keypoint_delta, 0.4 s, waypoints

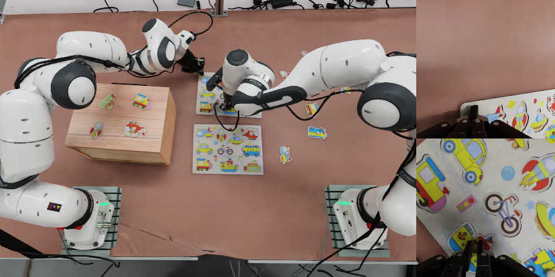R 78 1022 490, -1 100 0, 65 1 76, 12. L -52 1022 667, 51 86 0, 86 -51 0, 0. Camera 1041, -2 95 31, 100 2 0

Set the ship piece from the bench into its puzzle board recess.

R498501499490500488512500514 L501515499494503500502498500
